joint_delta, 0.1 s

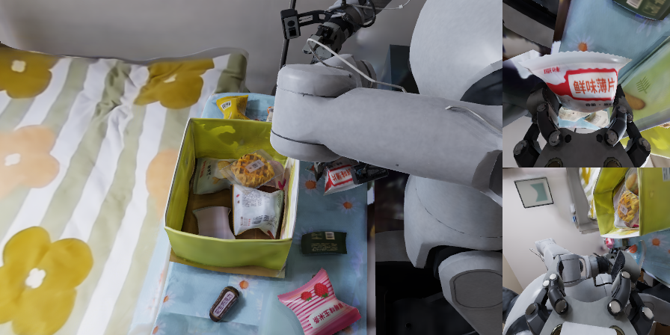R joints -62 10 21 -119 67 -34 31, 284 -217 261, 43 88 -20, -16 -15 -98, 93. L joints -2 -105 32 -88 157 -33 51, 188 -97 80, -10 3 -99, 88 46 -7, 96. Camera 280 610 923, 10 -63 -77, -99 -15 0

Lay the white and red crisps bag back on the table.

R511478526511525555557499 L467566471434505544482498
